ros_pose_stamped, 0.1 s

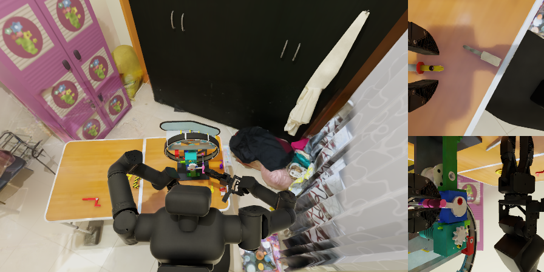R 405 -66 208, 41 91 0, 1 0 100, 13. L 300 121 29, -4 -2 -100, -52 85 0, 40. Camera -142 -42 1521, 52 -1 -85, 2 -100 2
right_pose: {position: {x: 0.4048, y: -0.0664, z: 0.2084}, orientation: {x: 0.151, y: 0.691, z: 0.691, w: 0.147}}
right_gripper: {position: 0.0134}
left_pose: {position: {x: 0.3001, y: 0.1209, z: 0.0292}, orientation: {x: 0.271, y: -0.962, z: 0.006, w: 0.022}}
left_gripper: {position: 0.0405}

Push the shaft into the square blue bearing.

right_pose: {position: {x: 0.4048, y: -0.0665, z: 0.2084}, orientation: {x: 0.152, y: 0.691, z: 0.691, w: 0.147}}
right_gripper: {position: 0.0000}
left_pose: {position: {x: 0.2990, y: 0.1217, z: 0.0194}, orientation: {x: 0.270, y: -0.963, z: 0.006, w: 0.023}}
left_gripper: {position: 0.0394}
